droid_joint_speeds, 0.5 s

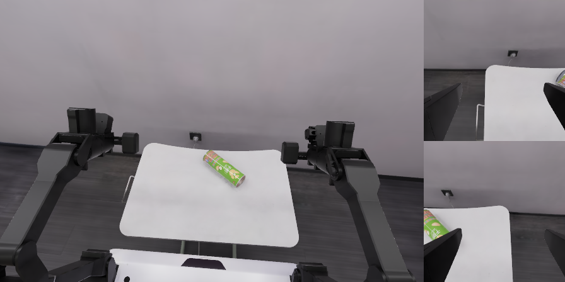R joints 1 70 73 -45 0 0, 347 -304 347, 75 0 -67, 1 -100 0, 86. L joints -1 70 73 -43 1 1, 357 301 347, 76 -1 -65, -2 -100 -1, 86. Camera -69 -21 890, 62 2 -78, 5 -100 1

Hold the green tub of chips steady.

[0.00, 0.00, 0.00, 0.00, 0.00, 0.00, 0.00, -0.08, 0.23, 0.17, -0.04, 0.04, -0.24, 0.00]
